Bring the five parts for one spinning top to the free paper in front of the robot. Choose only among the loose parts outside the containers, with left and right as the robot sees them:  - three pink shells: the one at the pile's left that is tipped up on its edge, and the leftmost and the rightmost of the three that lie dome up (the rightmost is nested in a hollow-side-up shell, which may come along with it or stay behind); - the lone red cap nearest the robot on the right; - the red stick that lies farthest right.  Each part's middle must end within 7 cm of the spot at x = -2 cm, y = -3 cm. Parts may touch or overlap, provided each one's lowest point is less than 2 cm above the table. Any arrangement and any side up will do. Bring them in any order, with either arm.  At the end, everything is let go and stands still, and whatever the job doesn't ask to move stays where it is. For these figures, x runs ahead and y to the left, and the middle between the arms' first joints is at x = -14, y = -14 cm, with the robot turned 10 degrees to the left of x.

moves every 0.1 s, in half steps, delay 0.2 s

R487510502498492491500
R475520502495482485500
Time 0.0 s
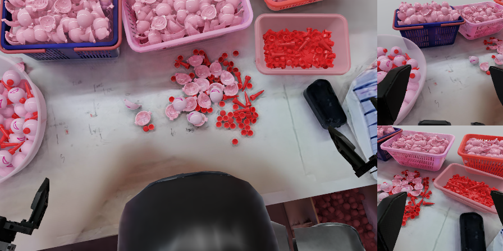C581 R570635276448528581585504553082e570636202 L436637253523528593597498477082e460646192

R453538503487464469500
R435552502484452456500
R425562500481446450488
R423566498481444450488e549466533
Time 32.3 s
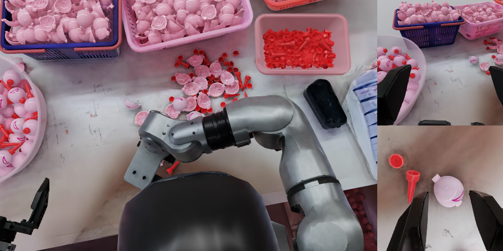C581 R487681262491598483414501551038e534622270 L436637253523528593597498477082e460646192

R499502494
R499502494
R499502494
R499502494
R499502496
hold
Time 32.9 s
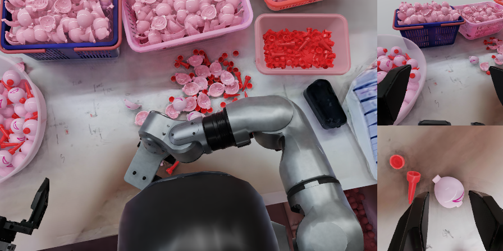C581 R487681261491598483414501550038e534622270 L436637253523528593597498477082e460646192

hold
R503484505500502502500
R506464511498506502500
R518440546497528504500
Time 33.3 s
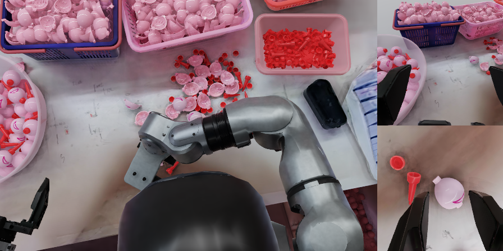C581 R487681261491598483413501550038e536621270 L436637253523528593597498477082e460646192

R529428574495546505500
R542450601495558507500
R542474613494560509500
R535498600495552507500
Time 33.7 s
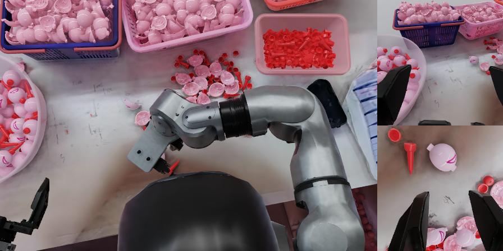C581 R493671274486598486427500569038e542618273 L436637253523528593597498477082e460646192

R531510587495544505500
R521512561497530506500
R516512546499522504500
R507504526499512504500
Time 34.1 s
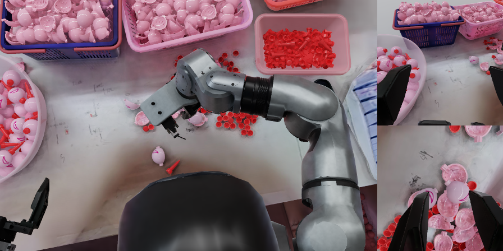C581 R499673289480597487449501586038e547617273 L436637253523528593597498477082e460646192

R501500514500508502500
R499496506
R499498504
R500496502
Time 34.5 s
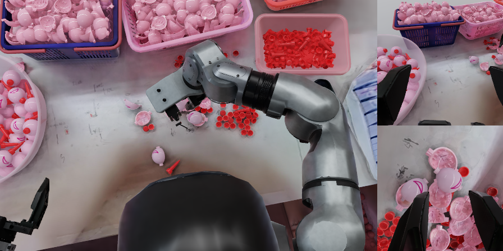C581 R500674291479597488453500588038e547618272 L436637253523528593597498477082e460646192

R499496504
R498496502
R498496502
R498496502
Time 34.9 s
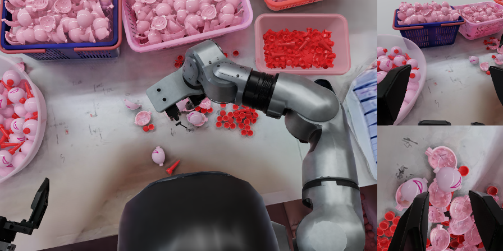C581 R500674291479597488453500588038e547618272 L436637253523528593597498477082e460646192

R498496502
R498496502
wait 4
R498512502500504500500
R496526501500508500500
R496540499500512500500
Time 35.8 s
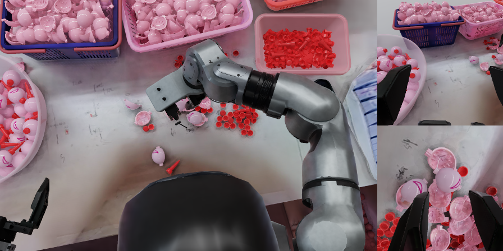C581 R500674292478597488454500589038e547618272 L436637253523528593597498477082e460646192

R494544497500512498500
R496538497500508498500
R500530500
R502520500500500498495
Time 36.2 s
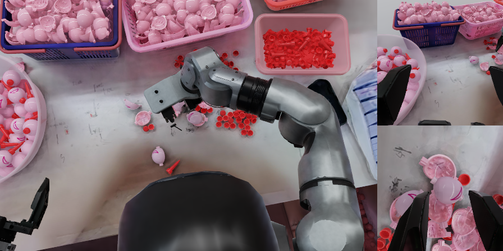C581 R498680291476596489459500591038e545621271 L436637253523528593597498477082e460646192

R502512498500500498495
R504508499500500498482
R504506499501500496484
R505504497501498496480
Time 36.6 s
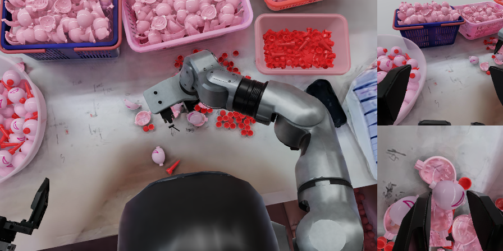C581 R498681291475596490460500592029e544622271 L436637253523528593597498477082e460646192

R507504495499498496482
R507492493499498496485
R505476493498500498486
R503466492498500498494
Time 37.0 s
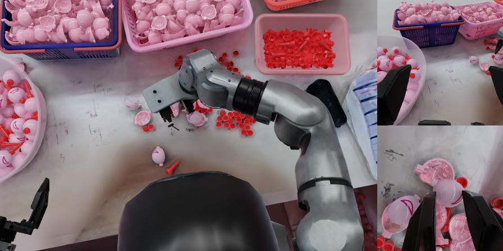C581 R498680292476597491460499592015e545621271 L436637253523528593597498477082e460646192

R499460496
R497474495
R501488496
hold
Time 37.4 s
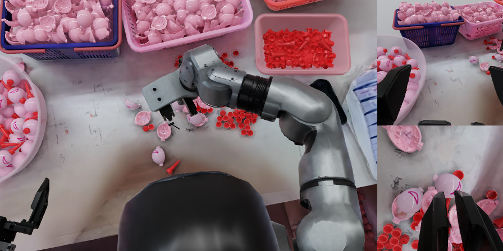C581 R498674291477597490460499592009e546619272 L436637253523528593597498477082e460646192

hold
hold
hold
R500500500500508498509
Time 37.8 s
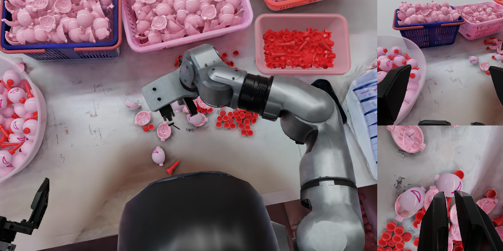C581 R498674291477597490460500592009e546619272 L436637253523528593597498477082e460646192

R500502500501516494509
R500504502502530490527
R500506500502540488522
R502506500504550487520
R506506503505554485510
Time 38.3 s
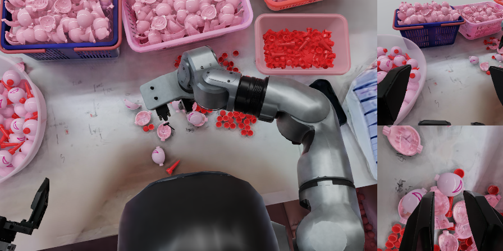C581 R498675291480598493474501597037e543619272 L436637253523528593597498477082e460646192

R508506503503544486505
R509508504502534490500
R509504506503520494500
R504504501501508496500
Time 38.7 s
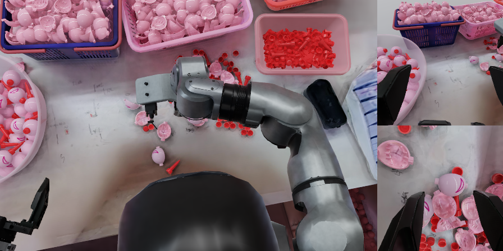C581 R498675291486599500500500600047e539621271 L436637253523528593597498477082e460646192

R504504501
R502504498
R502504500
hold
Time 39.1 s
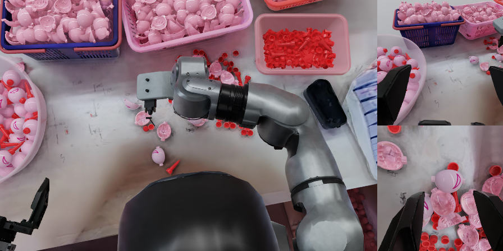C581 R499675291487599501504500600047e538621271 L436637253523528593597498477082e460646192

R500504498
hold
hold
hold
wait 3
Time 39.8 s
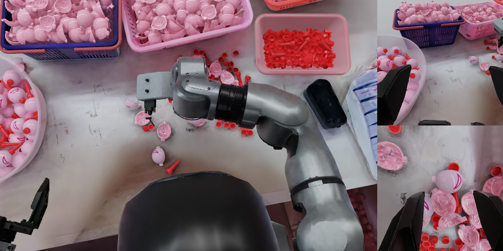C581 R499675291487599500504500600047e538621271 L436637253523528593597498477082e460646192

hold
hold
R499512504502504500500
R497522506500508500500
R497520504500506502500
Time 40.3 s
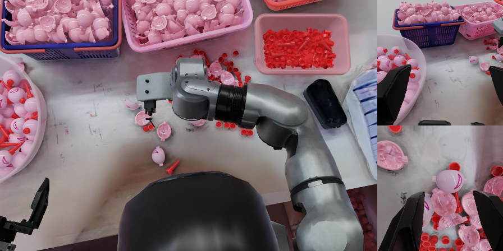C581 R499676291488599501504500600047e537622271 L436637253523528593597498477082e460646192

R497518506
R499518504500504500500
R498518502
R498516500500504500500
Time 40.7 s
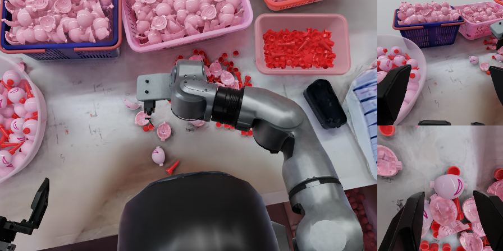C581 R498679292488599501507500600047e536623270 L436637253523528593597498477082e460646192

R500516500
R500512500
R500512500
R498514500
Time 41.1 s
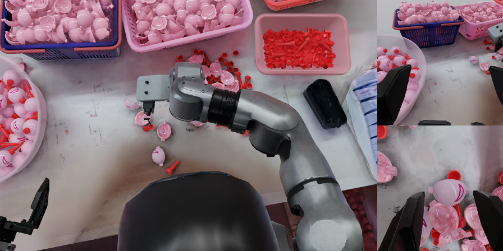C581 R498682292488599502508499600047e535624269 L436637253523528593597498477082e460646192

R498512498
R500506500
hold
hold
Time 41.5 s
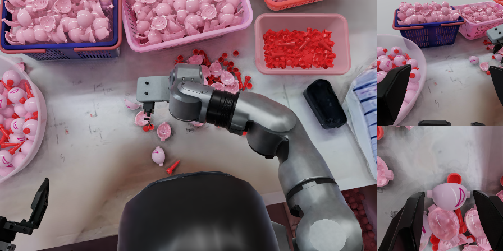C581 R498683292488599502508499600047e535625268 L436637253523528593597498477082e460646192

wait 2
R500504498
R502506498
R502506498500502500488
R502504498500502500488
R502504498500502500493
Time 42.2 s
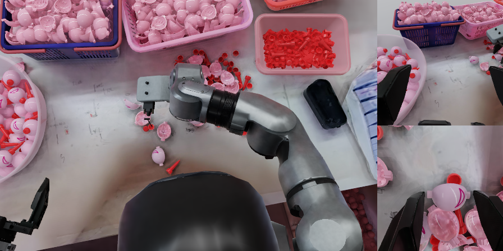C581 R497683292487599501508500600042e535625268 L436637253523528593597498477082e460646192

R504504499
R504504499
R504504499
R504498499
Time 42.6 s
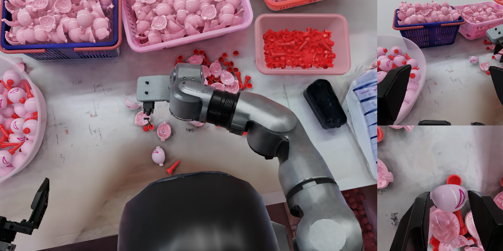C581 R497683292487599502509500600036e535625268 L436637253523528593597498477082e460646192

R504492499
R503478496
R497464495
R496456497
R497458495
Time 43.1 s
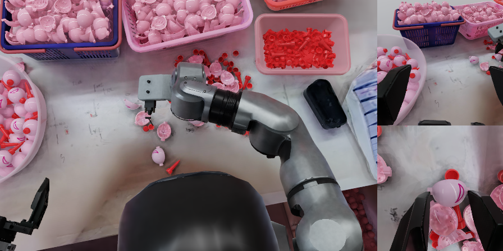C581 R498681293488599503510498599036e536624269 L436637253523528593597498477082e460646192

R495472495
R497486495
R497494495
R494496497
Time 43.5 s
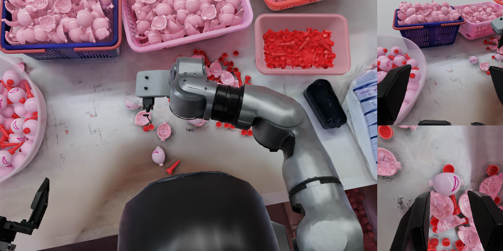C581 R498676292488599502510499599036e536622270 L436637253523528593597498477082e460646192

R496496497
R496496497
R496496499
R496496499
R496496499
R496496499
R496496499
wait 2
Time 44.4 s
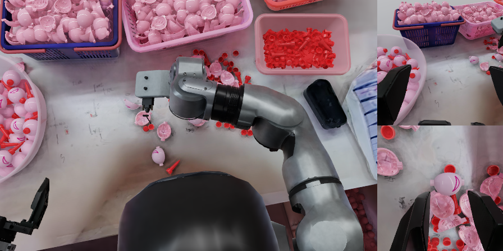C581 R498676292488599502510499600036e536622270 L436637253523528593597498477082e460646192

hold
R500500498502506502500
R502502498503514507500
R503502496504526511500
R505502497507536516500
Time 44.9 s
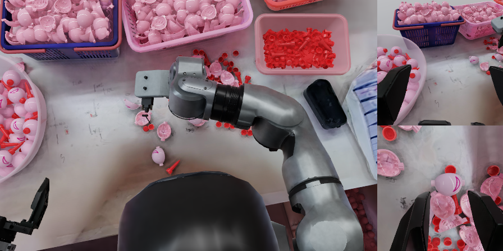C581 R498676291486599502513500599036e537623270 L436637253523528593597498477082e460646192

R506500501511540516500
R506496503511540516500
R503494505510534514500
R500496488504528513500e528498503
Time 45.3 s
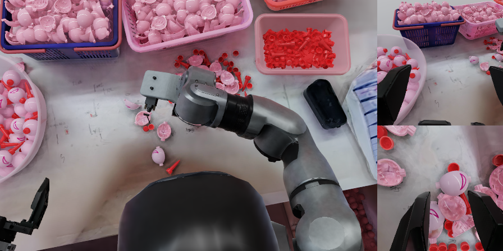C581 R499677292479597512534496594036e540628267 L436637253523528593597498477082e460646192

R494498479498520512500
R496500487498514510500
R499500494499510506500
R501500494501508504500
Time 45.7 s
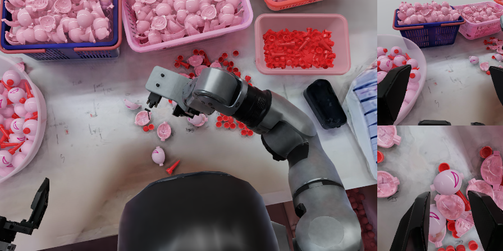C581 R500677291475595517547496588036e543629267 L436637253523528593597498477082e460646192

R499500494501506504500
R499502494499506504500
R499500494499506504500
R499502494499506504500
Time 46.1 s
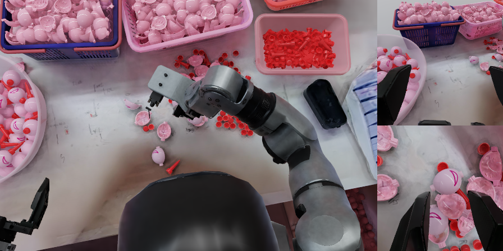C581 R500676291474595520552496585036e544631266 L436637253523528593597498477082e460646192

R501502492501508506500e515504497
R501502494501510506500e515506495
R498502489502516511500
R498504487502522513500
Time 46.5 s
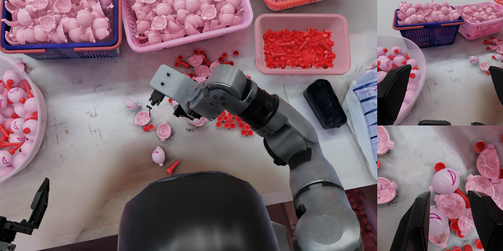C581 R501676292474594523557496582036e545632264 L436637253523528593597498477082e460646192

R499500492504522513500
R498494498504518511500e518510489
R498496500503510507500e516500499
R494500491
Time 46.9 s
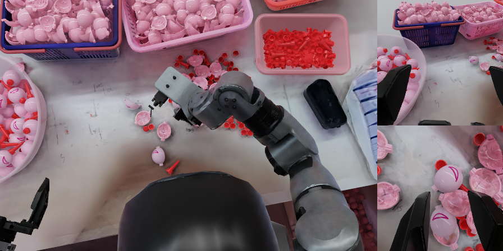C581 R501677291471592528567498574036e547636261 L436637253523528593597498477082e460646192

R494500491
R498500491
R498502491
R497502493
